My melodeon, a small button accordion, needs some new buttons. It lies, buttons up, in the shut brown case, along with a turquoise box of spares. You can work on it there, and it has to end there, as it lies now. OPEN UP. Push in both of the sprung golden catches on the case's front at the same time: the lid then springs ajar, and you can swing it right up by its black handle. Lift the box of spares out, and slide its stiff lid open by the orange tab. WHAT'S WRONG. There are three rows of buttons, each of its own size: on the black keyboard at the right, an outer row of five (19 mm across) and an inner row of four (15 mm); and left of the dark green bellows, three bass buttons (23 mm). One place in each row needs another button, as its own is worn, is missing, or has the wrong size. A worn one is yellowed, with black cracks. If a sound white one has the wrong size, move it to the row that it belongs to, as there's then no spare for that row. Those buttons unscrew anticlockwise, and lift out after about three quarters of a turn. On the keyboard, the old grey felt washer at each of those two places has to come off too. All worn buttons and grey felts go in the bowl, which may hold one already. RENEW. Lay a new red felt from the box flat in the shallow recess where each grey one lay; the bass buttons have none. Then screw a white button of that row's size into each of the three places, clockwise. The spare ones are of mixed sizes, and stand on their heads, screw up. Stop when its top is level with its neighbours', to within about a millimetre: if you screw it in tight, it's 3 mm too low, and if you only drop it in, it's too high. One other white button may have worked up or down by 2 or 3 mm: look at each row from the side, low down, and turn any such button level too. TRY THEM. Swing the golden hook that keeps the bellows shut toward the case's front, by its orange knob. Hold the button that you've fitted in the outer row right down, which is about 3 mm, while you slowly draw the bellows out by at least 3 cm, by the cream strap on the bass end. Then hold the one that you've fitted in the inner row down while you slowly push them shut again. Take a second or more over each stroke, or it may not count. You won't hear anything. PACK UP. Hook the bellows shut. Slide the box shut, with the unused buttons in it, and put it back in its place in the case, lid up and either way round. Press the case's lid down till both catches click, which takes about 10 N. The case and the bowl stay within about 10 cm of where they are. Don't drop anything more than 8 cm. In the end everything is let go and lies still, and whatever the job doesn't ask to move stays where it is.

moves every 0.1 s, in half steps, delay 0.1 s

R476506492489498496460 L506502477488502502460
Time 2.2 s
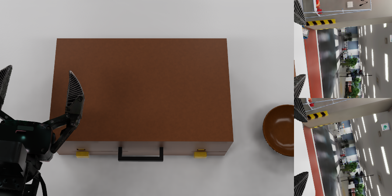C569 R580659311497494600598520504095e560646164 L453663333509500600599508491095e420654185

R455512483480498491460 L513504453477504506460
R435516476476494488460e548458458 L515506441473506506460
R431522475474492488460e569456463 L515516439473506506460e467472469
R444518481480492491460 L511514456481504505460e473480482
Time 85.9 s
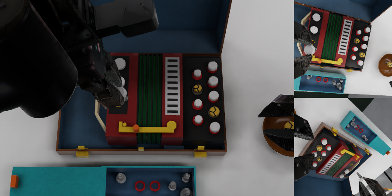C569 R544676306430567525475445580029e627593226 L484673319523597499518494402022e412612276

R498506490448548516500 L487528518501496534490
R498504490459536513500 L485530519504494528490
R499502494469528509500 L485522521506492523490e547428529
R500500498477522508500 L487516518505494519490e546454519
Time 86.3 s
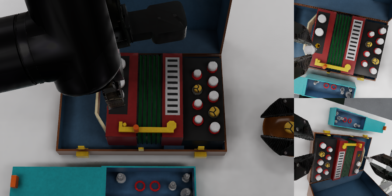C569 R544677305431568524503470595029e628593224 L483679320507600498520497402022e420601282

R500500498463534512500 L490512516504498512490
R500500498448550516500 L495512507
R498498500469530509500 L499514504
R498498500494506501500 L499516504
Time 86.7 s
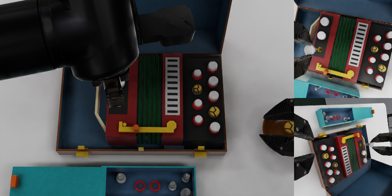C569 R545678305431568523531499595029e628592224 L482682322500600500521500402022e425596284

L498514502
L498512502e502486502
L498512502e503482504
L495504509
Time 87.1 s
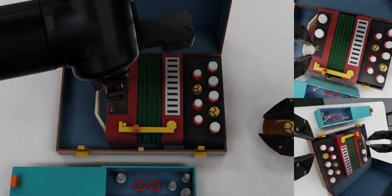C569 R544677305431568523532500595029e628592224 L482684321500600499521499402022e425596285

L499502504
hold
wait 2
L502502502
L506506501
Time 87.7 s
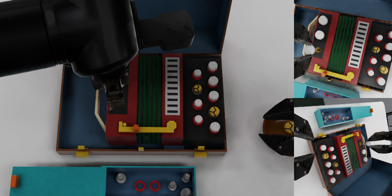C569 R544677305431568523532500595029e628592224 L482685322500600500521500402022e426595285

L506512501
L502516502
L500512502e505482503
L502506500e507476503
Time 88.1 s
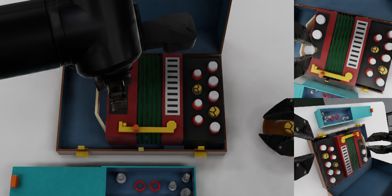C569 R544677305431568523532500595029e628592224 L483688321501600499521499402022e427595285

L496498511
L497500509
L497502505
L494500503e498478502
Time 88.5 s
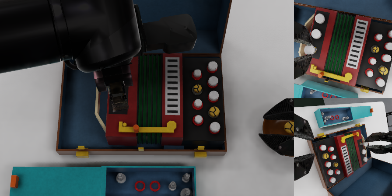C569 R544677305431568523532500595029e628592224 L483688322500600500521500402022e428592285

L494502501e498476500
L490498504
L498500500
L502502498
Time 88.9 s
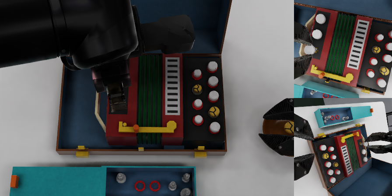C569 R544677305431568523532500595029e628592224 L482688322500600500521500402022e428590286

L504502497
L506502499e509480503
L504502501e511474502
L501500508
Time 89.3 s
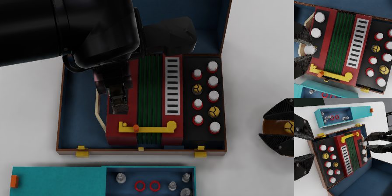C569 R544677305431568523532500595029e628592224 L483688321500600500521500402022e428589286

L499500506
L499500506
L497500505
L496500503
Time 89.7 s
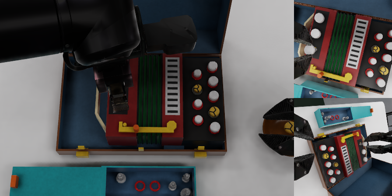C569 R544677305431568523532500595029e628592224 L483688322500600500521500402022e429587286

L496500503e500482500
L496500501e502480500
L496498503
L498500502
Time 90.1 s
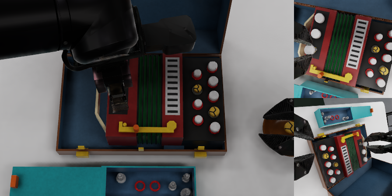C569 R544677305431568523532500595029e628592224 L483688322500600500521500402022e429585286

hold
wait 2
L500502500
L500500500
hold
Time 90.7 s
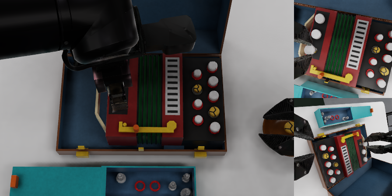C569 R544677305431568523532500595029e628592224 L482688322500600500521500402022e430585286

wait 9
L498500502
L496500503
L494500501
L492500499
L491500495e496488499
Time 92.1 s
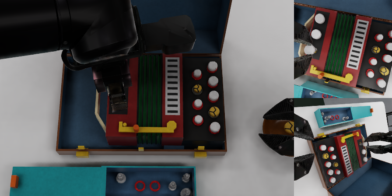C569 R544677305431568523532500595029e628592224 L482688322500600500521500402022e429584286

L497500494e502488500
L500500498
L506502499
L508502499
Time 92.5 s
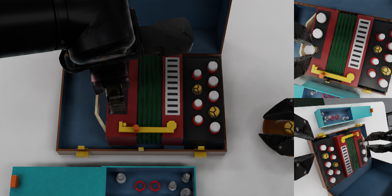C569 R544677305431568523532500595029e628592224 L482689322500600500521500402022e429583286

L506502501
L505502503
L503502504
L501502504
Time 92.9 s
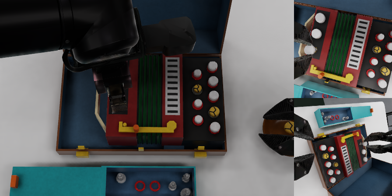C569 R544677305431568523532500595029e628592224 L482689322499600500521500402022e430583286

L498500502
L496500501
hold
L500500498
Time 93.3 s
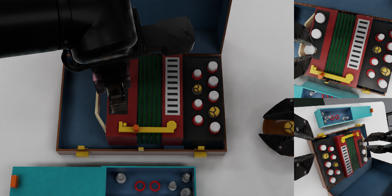C569 R544677305431568523532500595029e628592224 L482689322500600500521500402022e430583286

hold
L500500500
hold
L500502500
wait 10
L502500500
L506502499
L504504501
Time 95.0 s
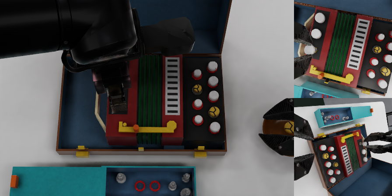C569 R544677305431568523532500595029e628592224 L482690322500600500521500402022e430583286

L502504502
L500504502
L500504500
L500504500
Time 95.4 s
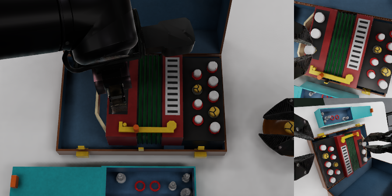C569 R544677305431568523532500595029e628592224 L482690322500600500521500402022e430584286

L498504498
L500504498
L501504496
L504504497
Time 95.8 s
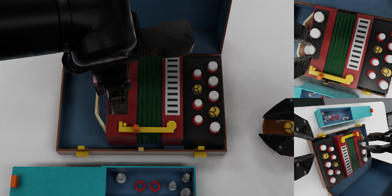C569 R544677305431568523532500595029e628592224 L482691322500600500521500402022e430584286

L504504497
L504504499
L504504501
L502504502
